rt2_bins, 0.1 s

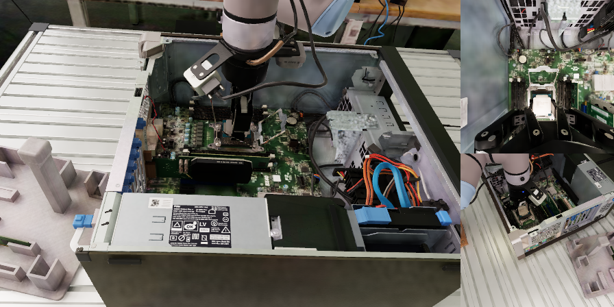R 333 -48 50, 0 0 -100, 100 0 0, 44. Camera 810 -105 492, -67 7 -73, 2 100 8

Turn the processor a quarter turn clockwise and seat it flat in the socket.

0 128 128 127 128 128 128 245
